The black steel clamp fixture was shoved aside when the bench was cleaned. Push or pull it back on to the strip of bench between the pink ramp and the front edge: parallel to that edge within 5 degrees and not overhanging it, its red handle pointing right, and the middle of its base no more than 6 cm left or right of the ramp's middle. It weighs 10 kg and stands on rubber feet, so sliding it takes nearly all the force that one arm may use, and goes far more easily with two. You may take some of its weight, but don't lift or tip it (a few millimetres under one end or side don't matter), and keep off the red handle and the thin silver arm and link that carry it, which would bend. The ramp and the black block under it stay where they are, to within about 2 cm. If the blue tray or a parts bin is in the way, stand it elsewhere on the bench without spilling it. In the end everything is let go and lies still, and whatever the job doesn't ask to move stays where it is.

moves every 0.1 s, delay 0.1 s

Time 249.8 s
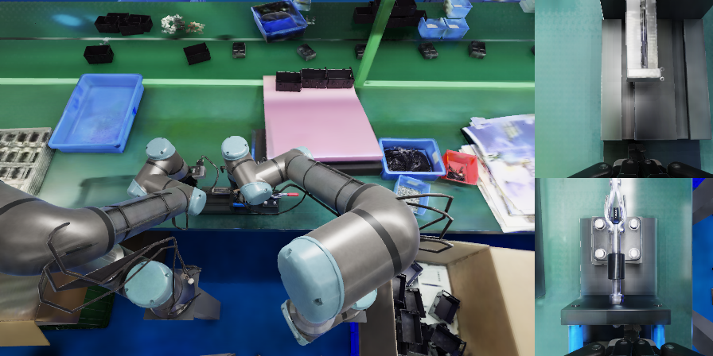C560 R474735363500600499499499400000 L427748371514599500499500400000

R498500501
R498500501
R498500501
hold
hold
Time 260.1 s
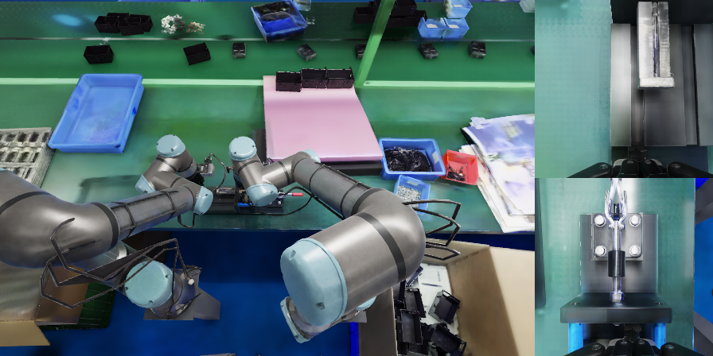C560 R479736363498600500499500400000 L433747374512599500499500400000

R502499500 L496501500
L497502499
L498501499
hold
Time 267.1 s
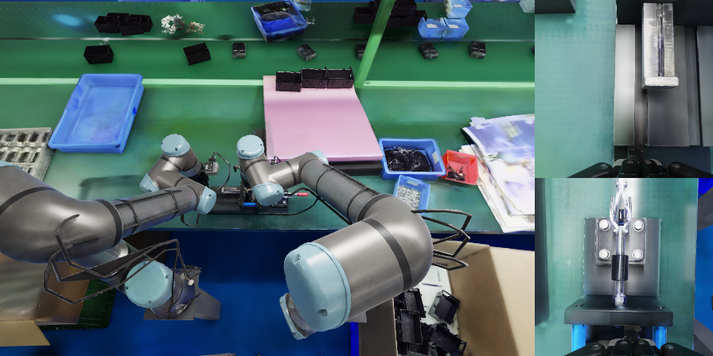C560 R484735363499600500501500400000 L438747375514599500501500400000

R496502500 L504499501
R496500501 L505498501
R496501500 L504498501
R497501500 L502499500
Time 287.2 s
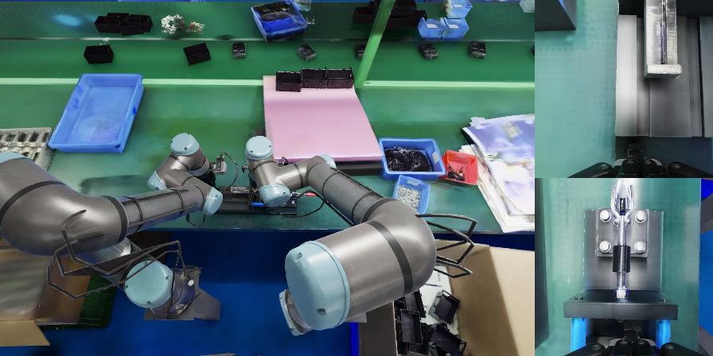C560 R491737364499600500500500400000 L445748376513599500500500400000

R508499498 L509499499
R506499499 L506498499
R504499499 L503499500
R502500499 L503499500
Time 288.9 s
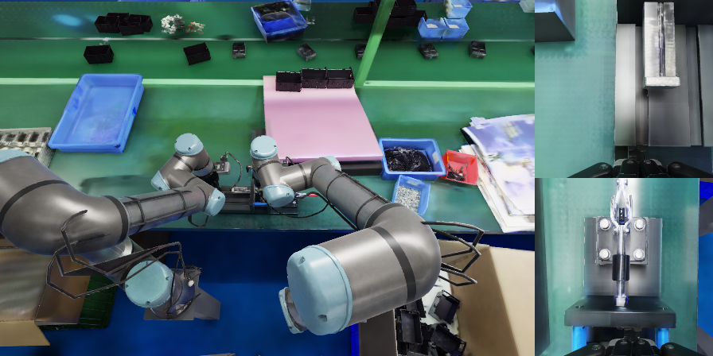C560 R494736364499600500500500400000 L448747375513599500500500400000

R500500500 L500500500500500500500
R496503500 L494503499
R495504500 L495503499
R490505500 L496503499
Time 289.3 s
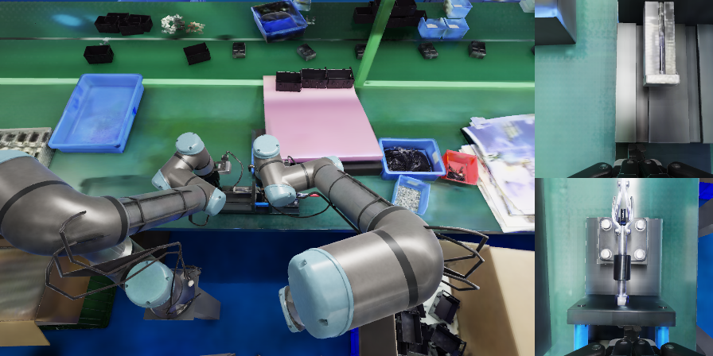C560 R495735364499600500500500400000 L449747375513599500499500400000

R491503501 L497502500
R494503500 L498501500
R496502500
R498501500
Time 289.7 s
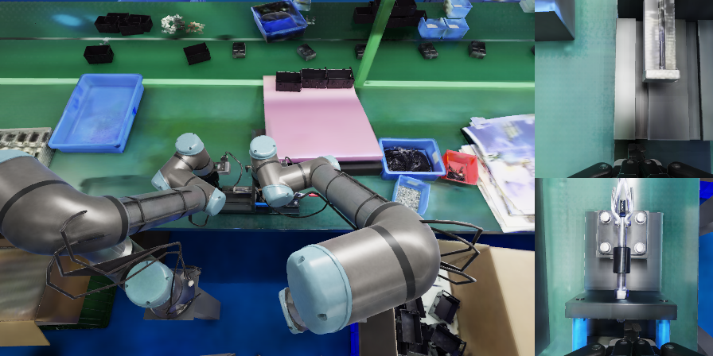C560 R493736364499600500500500400000 L448747375512599499500499400000

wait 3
R504503499500501499500 L502503498500500499500
R508505498 L505505496500501498500
R510504498 L507503497
R511502497 L509500497
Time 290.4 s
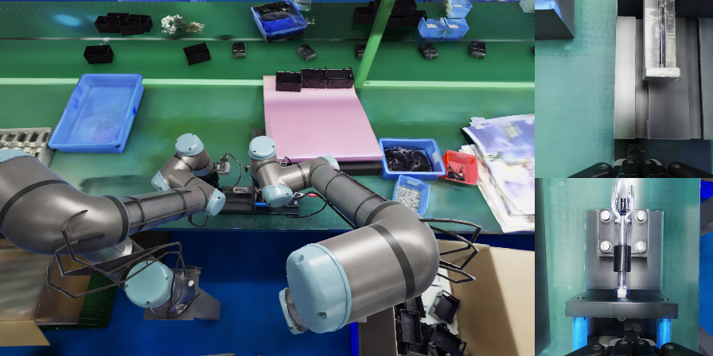C560 R493736364499600500500500400000 L448748375513599500500500400000

R509500498 L508499498
R506499499 L506499499
R504499499 L504499499
R503500499 L503499500
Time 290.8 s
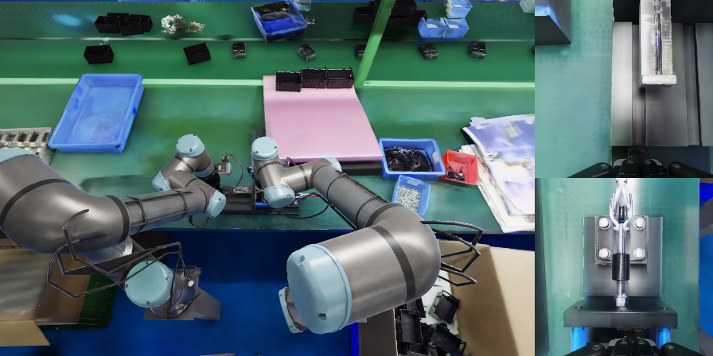C560 R495737364500600500499500400000 L449748375513599499499500400000

R502500499 L502499500
R502500499 L502499500
R502500499 L502499500
R502501499 L502499500
R502501499 L502499500
R502501499 L502499500
R502501499 L502499500
R502501499 L502499500
R502501499 L502499500
R521494499 L520490502
R540486499 L538481504
R540487499 L538481504
R500500500500500500500 L500500500500500500500
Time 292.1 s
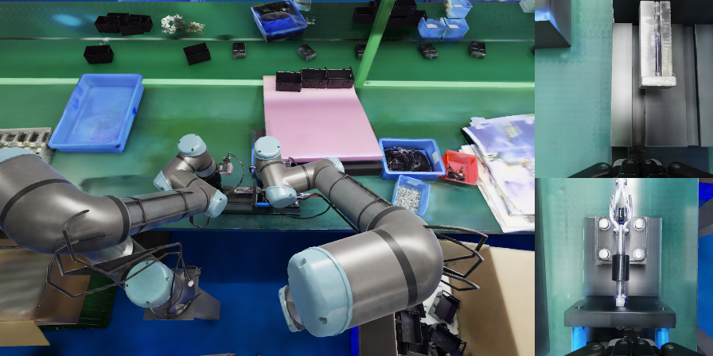C560 R496736364499600500499500400000 L450748374513599499499499400000

hold
R495503500 L495502500
R492505500 L493503499
R491505500 L494502499
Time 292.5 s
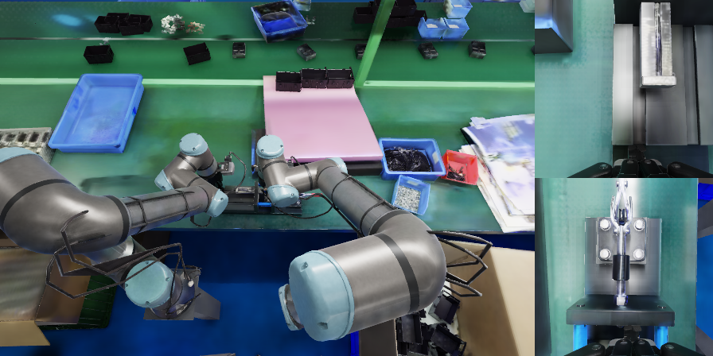C560 R497735364498600500500500400000 L451747375513599499499499400000

R486507500 L497501499
R488504501
R491503501
R495501501
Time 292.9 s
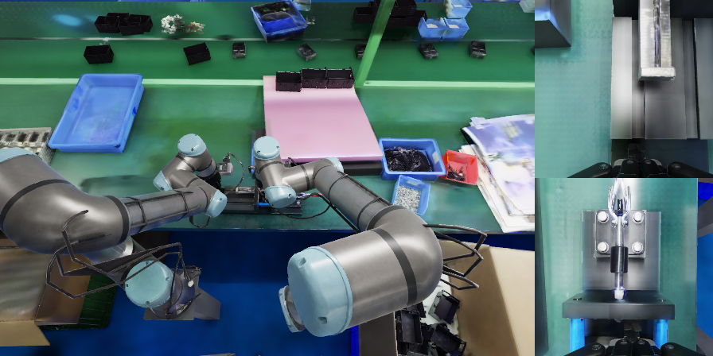C560 R495736363499600500499500400000 L450748374513599499499499400000

R497500501
R498500501
R498500501
hold
hold
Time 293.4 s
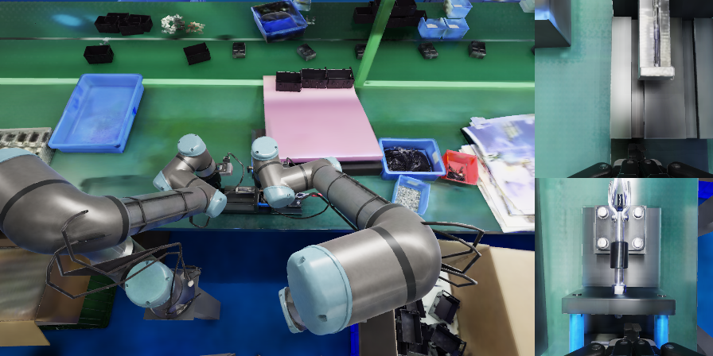C560 R494736363499600500499500400000 L450748374513599499499499400000

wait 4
R507502499500500499500 L503502501
R514504499500500498500 L506504501501500499500
R515503499 L507503501
R515501498 L508501501
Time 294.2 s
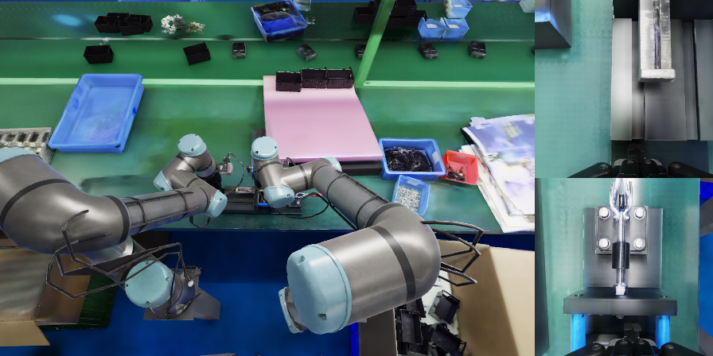C560 R495737364499600500499500400000 L451748375513599499499500400000

R511499499 L505500499
R507499499 L504500499
R505499498 L502500499
R503500498 L502500499
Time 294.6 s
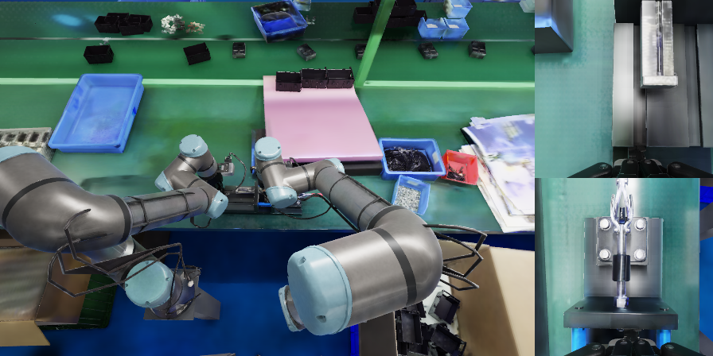C560 R497737364500600500499500400000 L452748375513599500499500400000

R503500498 L502500499
R503501498 L502499499
R503501499 L502499499
R503501499 L502499499
R503501499 L502500499
R503501499 L502500500
R503501499 L502500500
R503501499 L502500500
R503501499 L502500500
R522494498 L520490501
R541486498 L539480503
R541487498 L538480503
R500500500 L500500500500500500500
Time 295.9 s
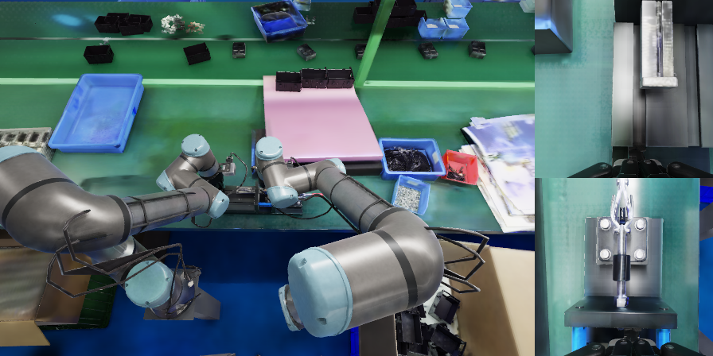C560 R498736364500600500500500400000 L452748375512599500499500400000

L500500500
R496503500 L496503499
R491505500 L495504499
R492504500 L490506498
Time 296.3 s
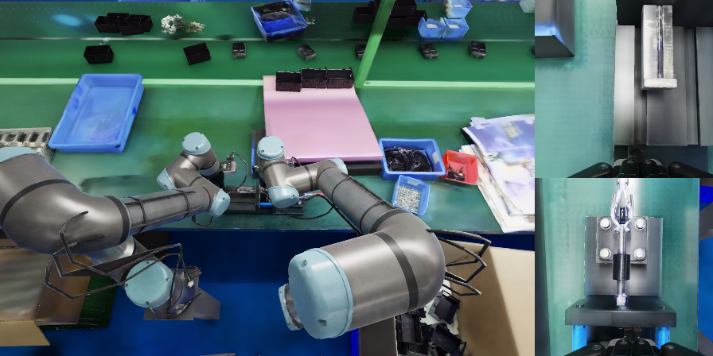C560 R498736364499600500500500400000 L453746375512599500500500400000

R494503500 L490506498
R497502500 L492505498
L494503499
L497502500
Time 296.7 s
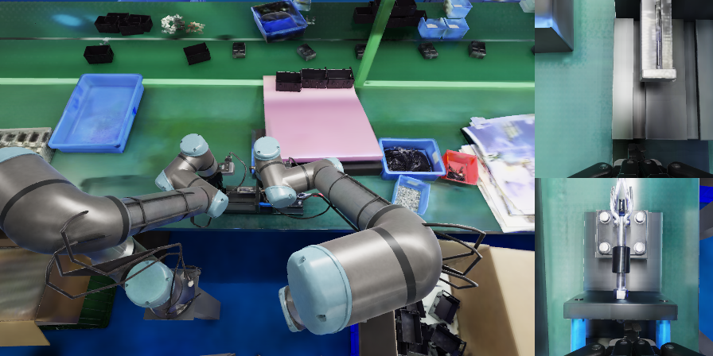C560 R497737364500600500499500400000 L451747375512599500499500400000

L498502500
L498502500
L499501500
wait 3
R503501499500500501500 L504502499500501498500
R507502498 L508503498
R509501498 L509501498
R509499498 L510499498
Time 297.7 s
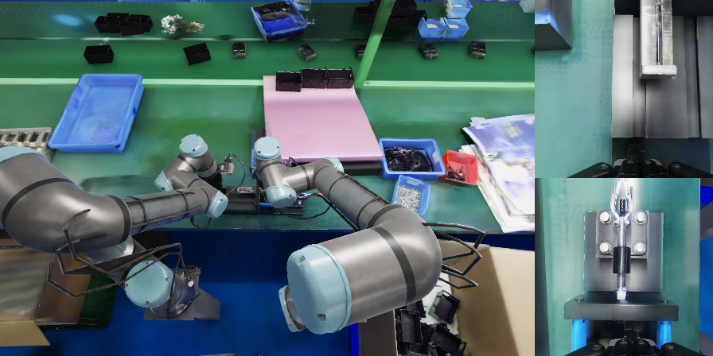C560 R497737364500600500499500400000 L451748375513599500499500400000

R507498498 L508498499
R505499499 L506498499
R503499498 L504498500
R502500498 L503498500
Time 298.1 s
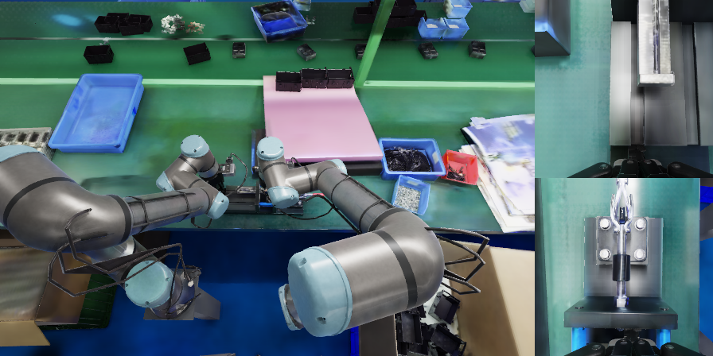C560 R499736364500600500499500400000 L453748374514599500499500400000

R502500498 L502499500
R502501498 L502499500
R502501499 L502499500
R502501499
R502501499
R502501499
R502501499
R502501499
R502501499
R502501499
R521494498 L520490502
R540486498 L538480503
R540487498 L538481503
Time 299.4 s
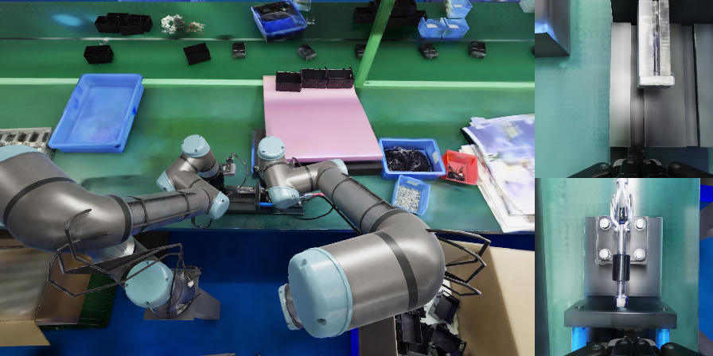C560 R499736364499600500500500400000 L453748374513599499499500400000

R500500500 L500500500500500500500
L500500500
R491506500 L494503499
R484508499 L488506499
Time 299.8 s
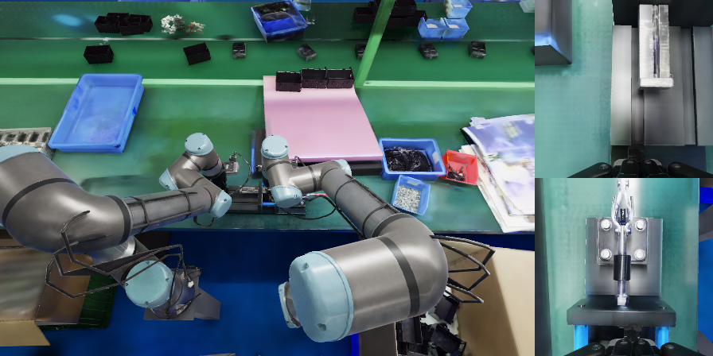C560 R501735364499600500500500400000 L455747375513599499499499400000

R485506500 L488506499
R490504500 L491505499
R494502500 L494504499
R497501500 L496503499
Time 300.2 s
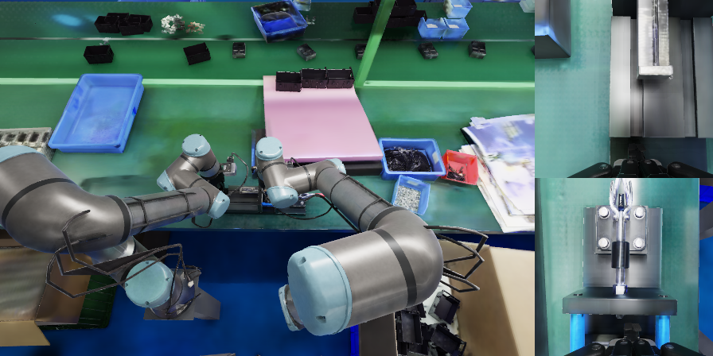C560 R498737364500600500499500400000 L453748374513599499499500400000

L497502499
L498501500
hold
hold
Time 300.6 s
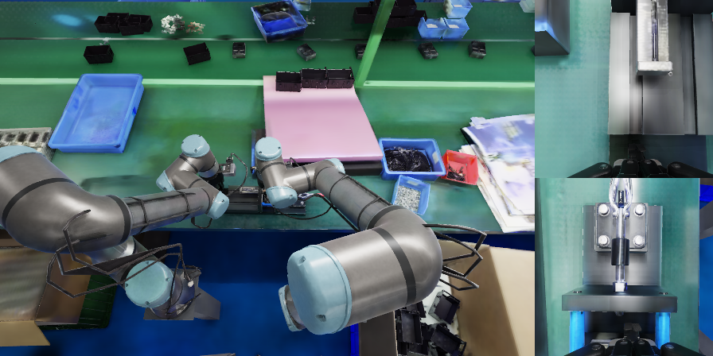C560 R497737364500600500499500400000 L453748374513599499499499400000

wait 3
R508501500 L506501500500500499500
R515502499 L512502501
R517501499 L513500501
R516499498 L514498500
R511498498 L510497500
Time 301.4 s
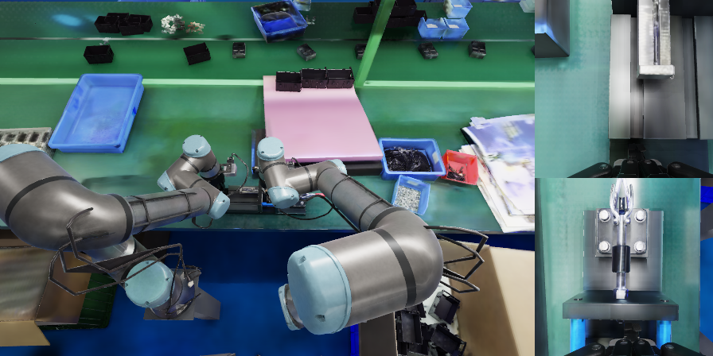C560 R499737364500600500499500400000 L454749374513599499499499400000

R507498498 L507497500
R504499498 L504498500
R503500498 L503499500
R502501499 L503499500
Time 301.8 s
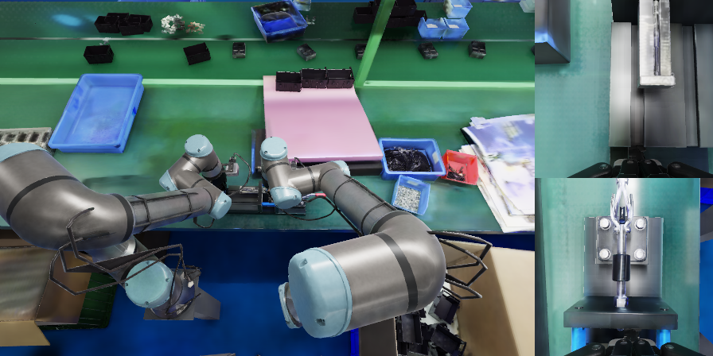C560 R501737364499600500500500400000 L455748374513599499499499400000

R502501499 L503499500
R502501499 L503499500
R502501499 L503499500
R502501499 L503499500
R502501499 L503499500
R502501499 L503498500
R502501499 L503498500
R502501499 L503498500
R521493499 L521489502
R540486498 L539480503
R540486498 L539480503
R500500500500500500500 L500500500500500500500
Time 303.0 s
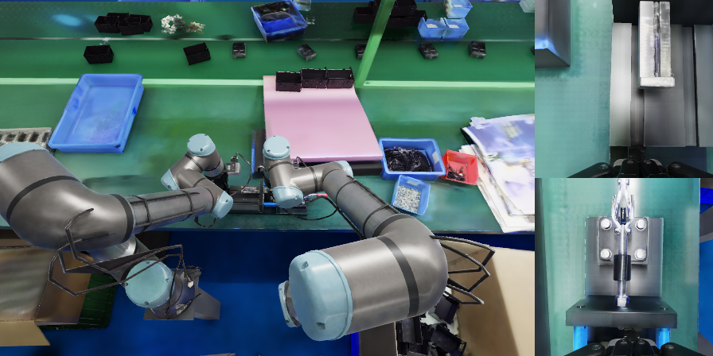C560 R503736364499600500500500400000 L457747374512599499500499400000

R500500500 L500500500500500500500
R498503500 L495503499
R497503500 L497503499
R492505501 L497503499
